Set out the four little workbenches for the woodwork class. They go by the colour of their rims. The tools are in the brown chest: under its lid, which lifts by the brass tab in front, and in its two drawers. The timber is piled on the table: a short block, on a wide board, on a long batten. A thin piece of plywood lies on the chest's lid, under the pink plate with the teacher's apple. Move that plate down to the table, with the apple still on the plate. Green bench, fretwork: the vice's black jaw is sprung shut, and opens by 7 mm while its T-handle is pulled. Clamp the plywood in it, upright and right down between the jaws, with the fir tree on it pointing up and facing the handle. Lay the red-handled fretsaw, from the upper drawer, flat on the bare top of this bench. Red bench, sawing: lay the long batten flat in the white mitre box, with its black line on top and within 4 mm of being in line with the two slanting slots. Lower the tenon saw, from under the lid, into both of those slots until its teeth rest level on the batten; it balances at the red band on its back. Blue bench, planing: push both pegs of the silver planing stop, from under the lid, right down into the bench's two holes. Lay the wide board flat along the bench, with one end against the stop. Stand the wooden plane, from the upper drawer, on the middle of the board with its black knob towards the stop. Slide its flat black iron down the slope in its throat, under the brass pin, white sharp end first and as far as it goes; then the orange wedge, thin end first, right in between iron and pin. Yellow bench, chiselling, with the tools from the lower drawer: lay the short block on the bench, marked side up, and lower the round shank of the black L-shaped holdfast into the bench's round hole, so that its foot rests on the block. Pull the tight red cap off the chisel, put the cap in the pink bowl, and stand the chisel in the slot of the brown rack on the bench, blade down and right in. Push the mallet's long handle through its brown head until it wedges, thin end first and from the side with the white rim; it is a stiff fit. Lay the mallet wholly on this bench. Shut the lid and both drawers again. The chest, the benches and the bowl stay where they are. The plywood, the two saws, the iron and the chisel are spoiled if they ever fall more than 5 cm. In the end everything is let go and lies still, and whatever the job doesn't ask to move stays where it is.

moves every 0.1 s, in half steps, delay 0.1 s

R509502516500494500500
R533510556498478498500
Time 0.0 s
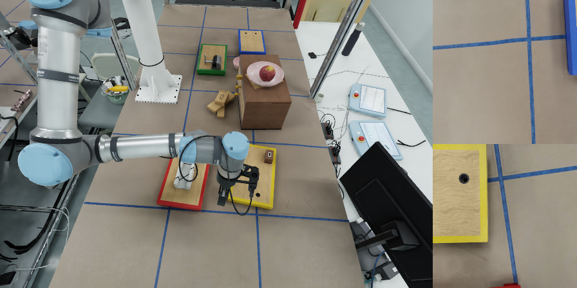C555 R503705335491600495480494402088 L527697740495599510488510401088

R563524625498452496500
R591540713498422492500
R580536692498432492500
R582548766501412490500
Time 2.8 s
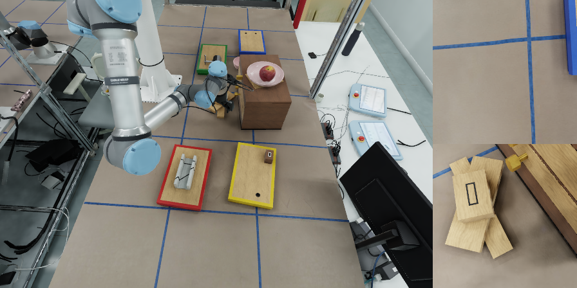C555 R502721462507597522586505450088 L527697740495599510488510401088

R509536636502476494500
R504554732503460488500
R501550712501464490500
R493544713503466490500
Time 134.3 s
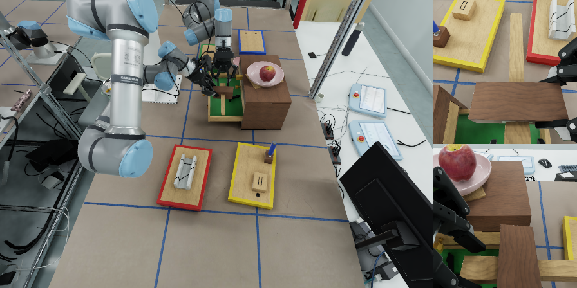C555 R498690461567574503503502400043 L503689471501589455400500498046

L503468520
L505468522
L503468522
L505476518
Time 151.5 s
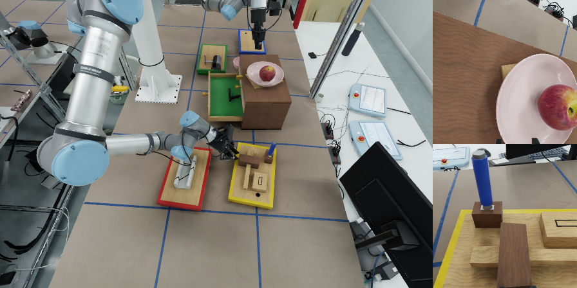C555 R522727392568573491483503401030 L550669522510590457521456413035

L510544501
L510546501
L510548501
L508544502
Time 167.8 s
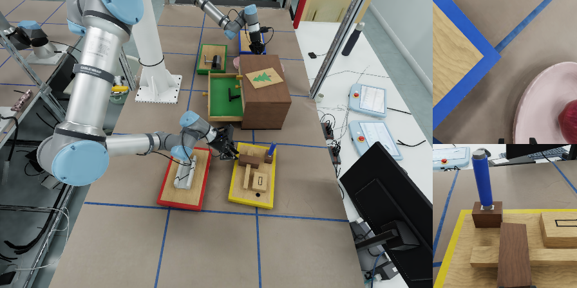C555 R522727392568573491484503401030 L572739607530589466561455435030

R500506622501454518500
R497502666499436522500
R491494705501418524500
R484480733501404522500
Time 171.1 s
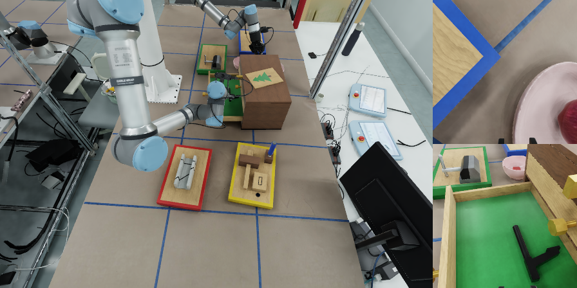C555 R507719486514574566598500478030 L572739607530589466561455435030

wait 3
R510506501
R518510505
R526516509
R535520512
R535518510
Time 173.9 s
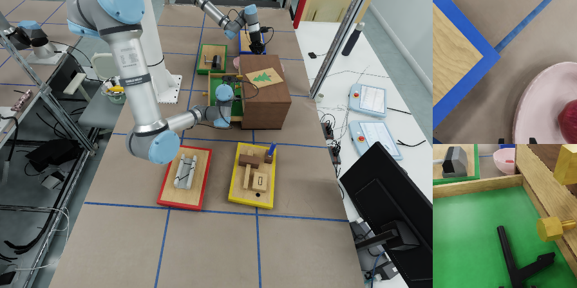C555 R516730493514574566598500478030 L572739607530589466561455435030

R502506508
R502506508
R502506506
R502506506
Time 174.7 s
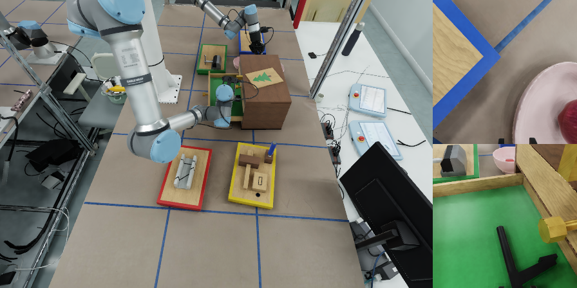C555 R516731495514574566598500478030 L572739607530589466561455435030

R502502504
hold
hold
hold
R500500502500500500470
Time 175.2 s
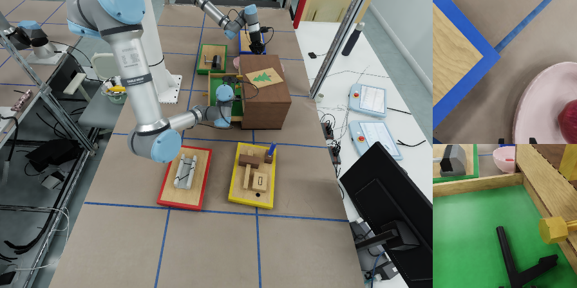C555 R516732495514574566598500478030 L572739607530589466561455435030

R500500502500500500470
R500500500500500500470
hold
R500500500500500500484
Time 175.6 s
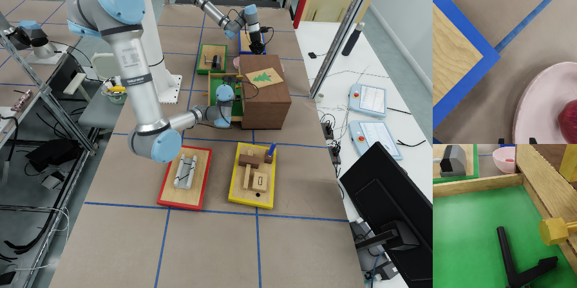C555 R516732495514574566598500478014 L572739607530589466561455435030

R500500500500500500489
R500500500500500500489
R500500500500500500489
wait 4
R492494496
R486488493
R479480487
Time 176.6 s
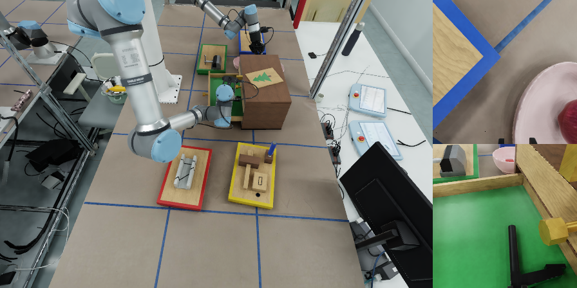C555 R516732495514574566598500478012 L572739607530589466561455435030

R473474483
R477478487
R479476483
R481474479
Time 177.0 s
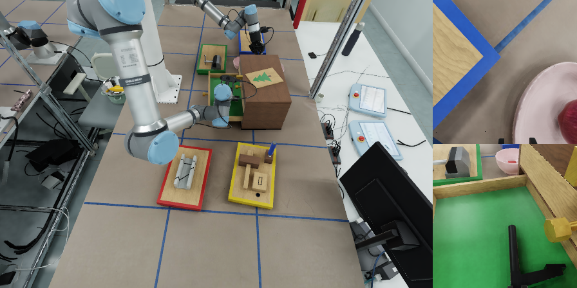C555 R513729493514574566598500478012 L572739607530589466561455435030

R485478481
R485474477
R487472473
R489476477
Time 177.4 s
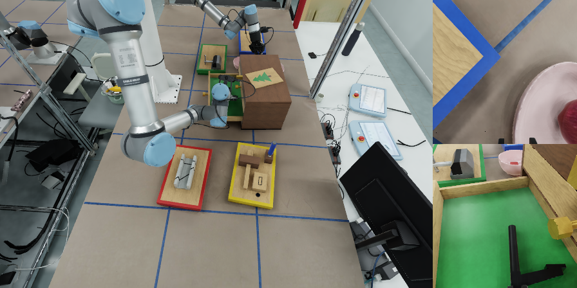C555 R511727491514574566598501478012 L572739607530589466561455435030

R489474475
R487472473
R489476477
R489474475
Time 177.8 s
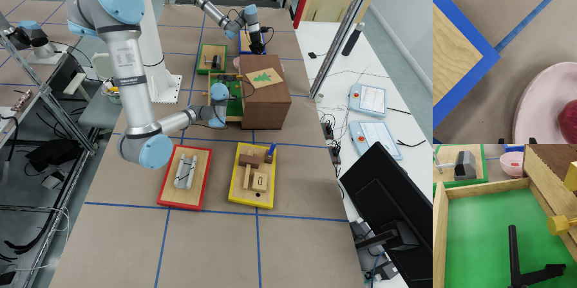C555 R509724488514574566598501478012 L572739607530589466561455435030

R489474475
R493480480
R495484486
R500490492
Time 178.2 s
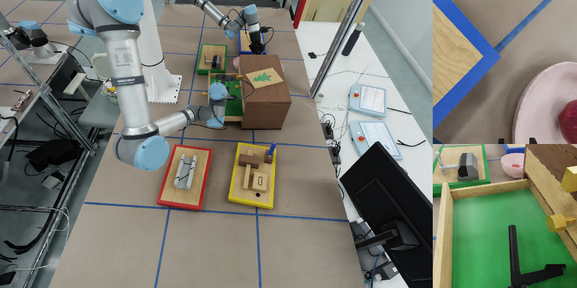C555 R508721486514574566598501478012 L572739607530589466561455435030

R500494494
R502496496
R502496498
R502496498
hold
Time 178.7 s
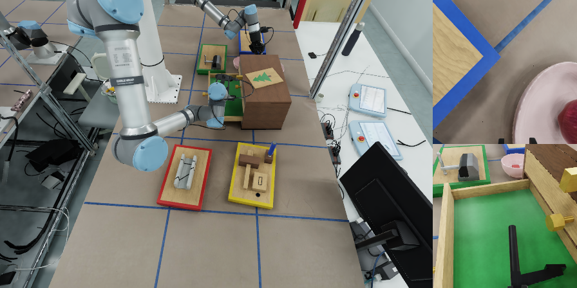C555 R507721485514574566598501478012 L572739607530589466561455435030

hold
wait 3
R500502496498498498490
R503500482496496494490
R506498460491494488490
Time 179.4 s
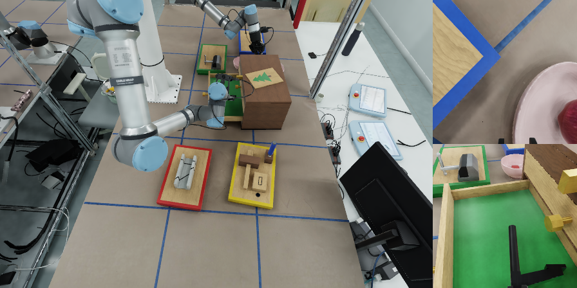C555 R508720485515574566598500478012 L572739607530589466561455435030

R510494433487490481490
R513490405482486471490
R514484377476480463490
R512480353470476458490
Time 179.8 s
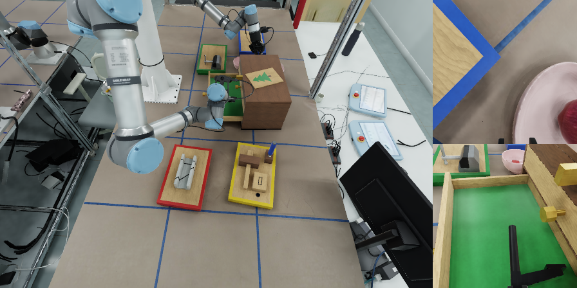C555 R509720478517576563598492482012 L572739607530589466561455435030

R509472333464472454490
R504466318457468452490
R500458308453464450490
R491452300449460451490
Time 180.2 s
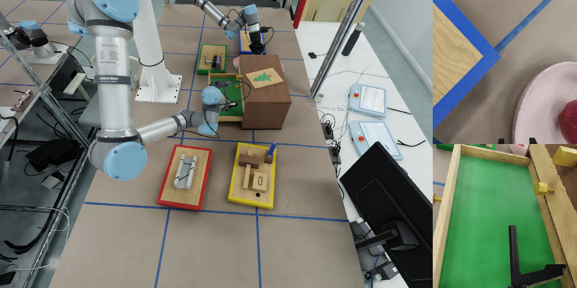C555 R510717459526580554596472496012 L572739607530589466561455435030

R485446298445458453490
R477440299442458455490
R470436303440456459490
R462432314440458463490
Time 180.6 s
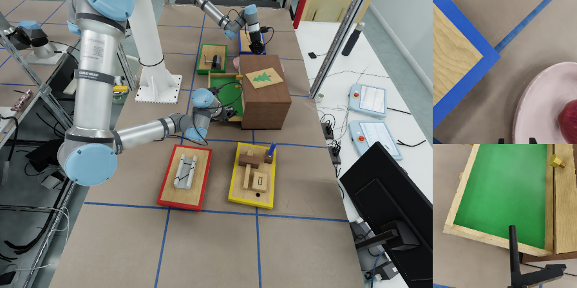C555 R509711434534585541587455520012 L572739607530589466561455435030

R459430324442458467490
R455432340444460473490
R454434356447462479490
R455440376453466482490
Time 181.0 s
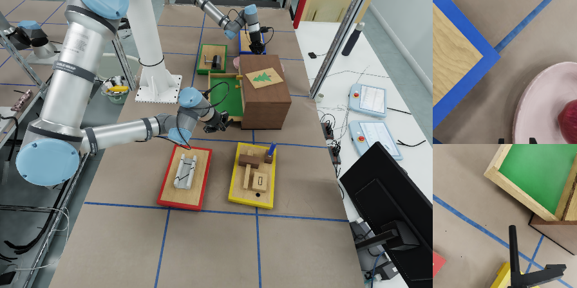C555 R504702413541587526574451546012 L572739607530589466561455435030

R458448396459472486490
R466458418467478490490
R475468441476484493490
R484480463484490497490
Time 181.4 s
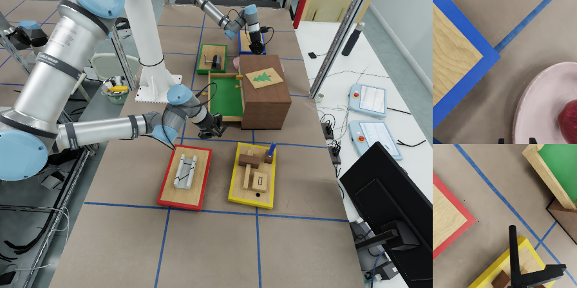C555 R499696400544588516565456563012 L572739607530589466561455435030

R491488478490494499490
R495494488494496498490
R498498494
hold
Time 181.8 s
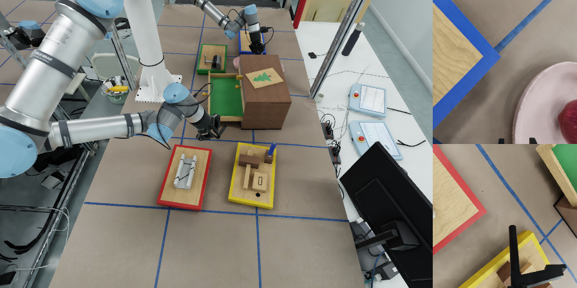C555 R498694396545589513562459567012 L572739607530589466561455435030

hold
hold
R506504496498498498490
R525512479494494494490
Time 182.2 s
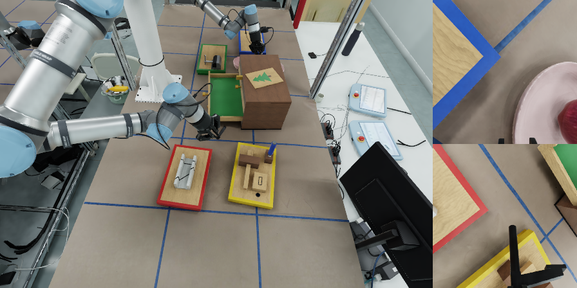C555 R498694396545588512561459568012 L572739607530589466561455435030

R556524453485486487490
R590536423475478479490
R623544393464470470490
R647550366452464464490
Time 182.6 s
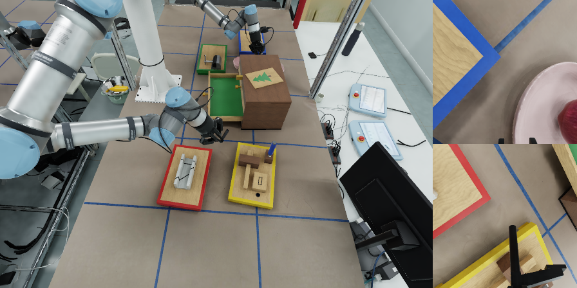C555 R503696391548587510556460573012 L572739607530589466561455435030

R662548345444462463490
R669544333438460463490
R667534327434462465490
R657524331434466467490
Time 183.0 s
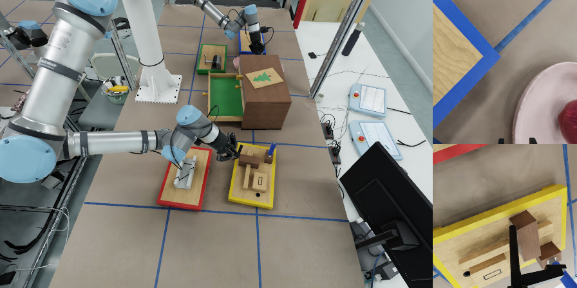C555 R521702374560580501538471588012 L572739607530589466561455435030

R640514344439470473490
R617508366447476479490
R587502399459482484490
R557500433473490489490
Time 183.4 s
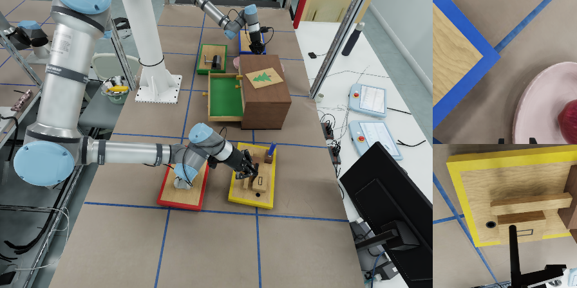C555 R538705355570571490523491597012 L572739607530589466561455435030

R534500460484494495490
R519498479492498496490
R509500489
R506498494
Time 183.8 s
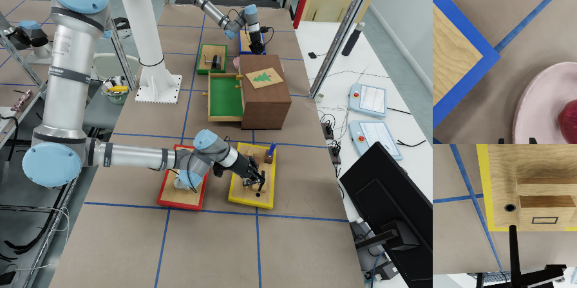C555 R543705349573567486519499598012 L572739607530589466561455435030

R504498496
hold
hold
hold
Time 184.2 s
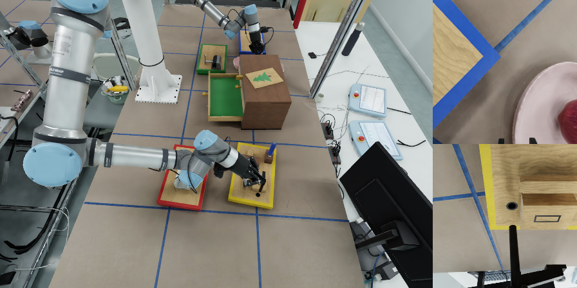C555 R544705349573567486519500598012 L572739607530589466561455435030

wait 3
R498512502
R498520500
R498522500
R498526502500498500490
R500528502
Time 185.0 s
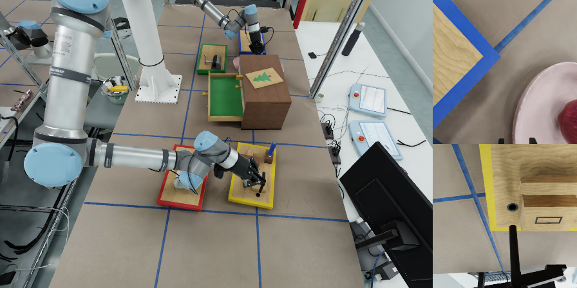C555 R544706348573567486519500598012 L572739607530589466561455435030

R500528502
R500528502502498502490
R500522502
R498520502
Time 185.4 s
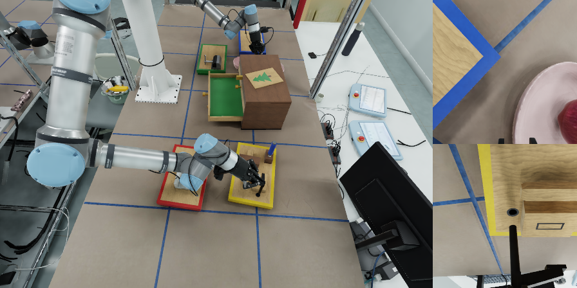C555 R544709348573567486519500598012 L572739607530589466561455435030

R498520502
R498520502
R498520502
R500518502
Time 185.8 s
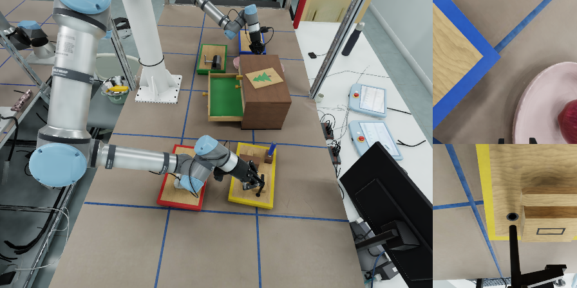C555 R544711349573568487518499598012 L572739607530589466561455435030

R500516502
R500514502
R500512502
R500510502
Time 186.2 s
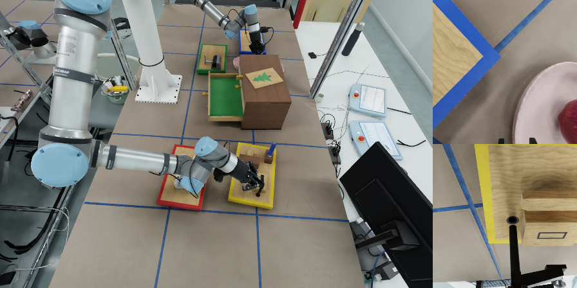C555 R544713349573568487518499598012 L572739607530589466561455435030

R500510502
R500510500
R500510500
R500510500
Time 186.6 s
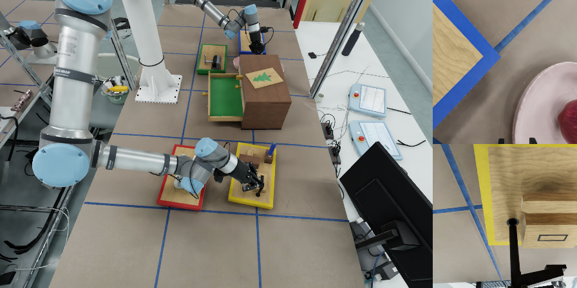C555 R544714348573568487518499598012 L572739607530589466561455435030

R500510502
R500510502
R500508502
R500508502
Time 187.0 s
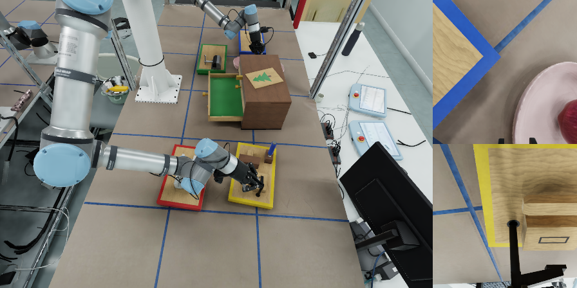C555 R544715348573568487518499598012 L572739607530589466561455435030

R500508502
R498510502
R498510502
R498508502
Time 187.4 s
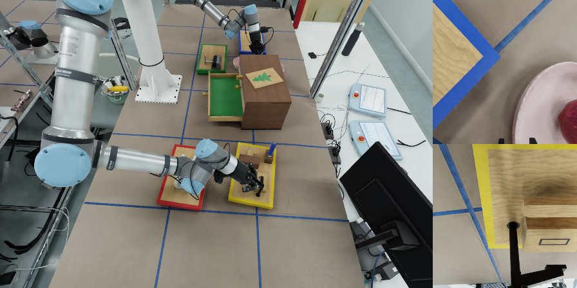C555 R544716348573568487518499598012 L572739607530589466561455435030

R500506502
R500504502
hold
hold
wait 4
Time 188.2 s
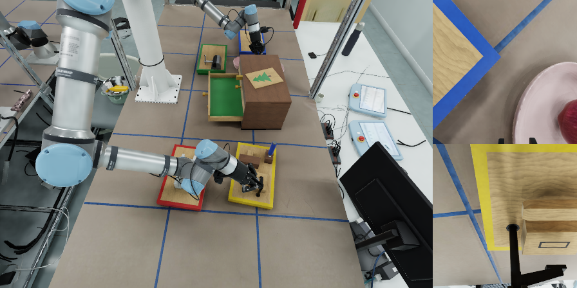C555 R544717349573568487518499598012 L572739607530589466561455435030

R500506500
R500512500
R500518500
R500518500
R500518500
R500518500
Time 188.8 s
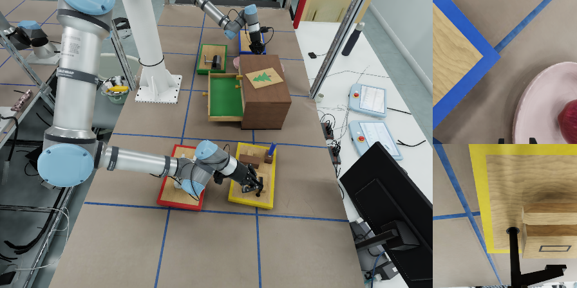C555 R544719349573568487518499598012 L572739607530589466561455435030

R500516500
R500516500
R500514500
R500514500
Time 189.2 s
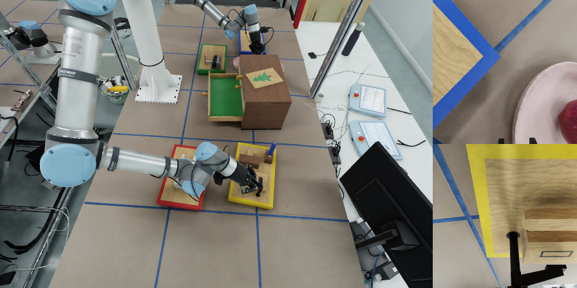C555 R544721349573568487518499598012 L572739607530589466561455435030

R500512498
R500510498
R500508500
R500508500
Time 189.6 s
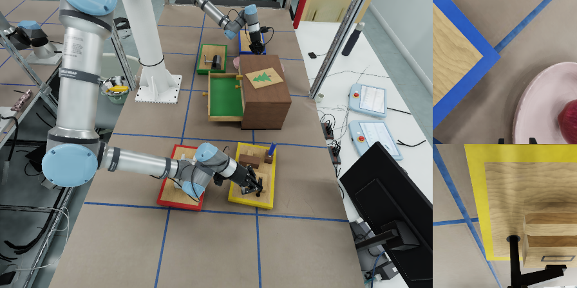C555 R544722349573568487518499598012 L572739607530589466561455435030

R500508500
R500508500
R500508500
R500508500
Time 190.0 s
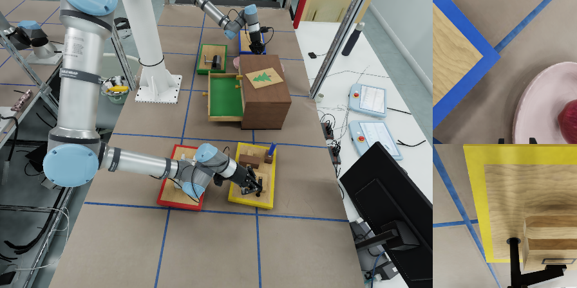C555 R544723349573568487518499598012 L572739607530589466561455435030

R500508500
R500508500
R500508500
R500506500
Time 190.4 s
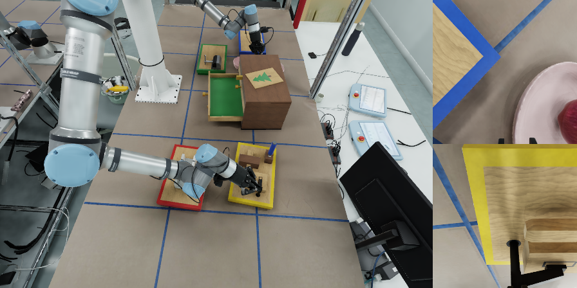C555 R544724349573568487518499598012 L572739607530589466561455435030

R500506500
R500506500
hold
hold
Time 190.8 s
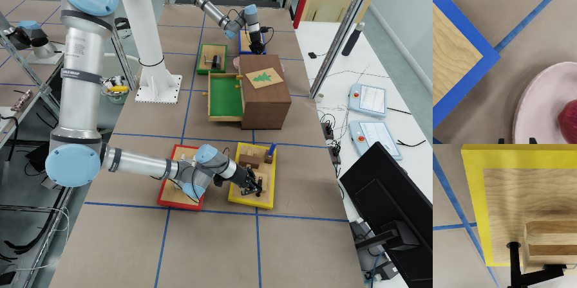C555 R544725349573567487518499598012 L572739607530589466561455435030

hold
hold
hold
R500502500500498500529
R500502500500498500529
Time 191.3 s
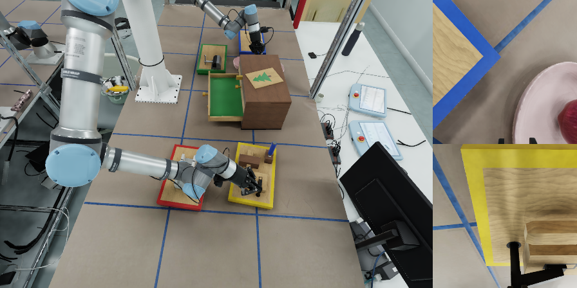C555 R544725349573567487518499598012 L572739607530589466561455435030

R500502500500500500529
R498502500500500502529
R500500500500500500518
hold
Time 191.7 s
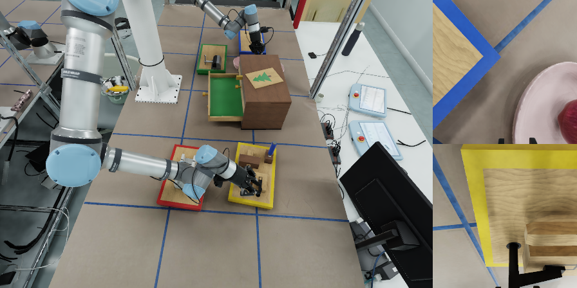C555 R544725349573567488518499598039 L572739607530589466561455435030

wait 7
R492494500
R486488501
R476480503
R470476504
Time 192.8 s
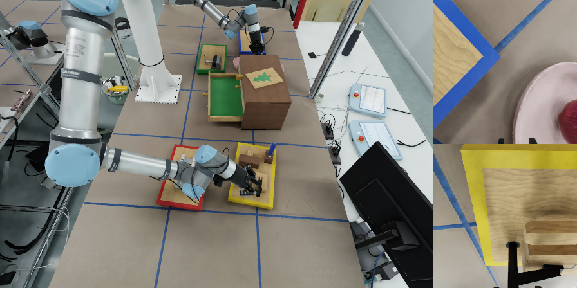C555 R543724349573567488518499598040 L572739607530589466561455435030

R474478503
R474478503
R474478503
R478484503
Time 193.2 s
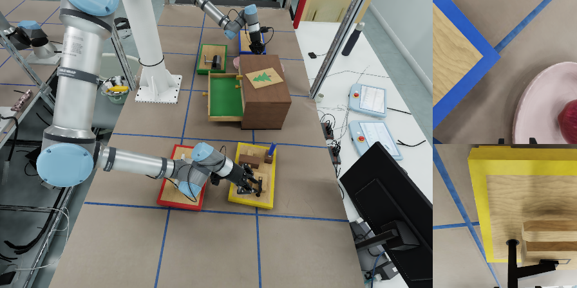C555 R540721349573567488518499598040 L572739607530589466561455435030

R484490501
R490496501
R494498500
hold
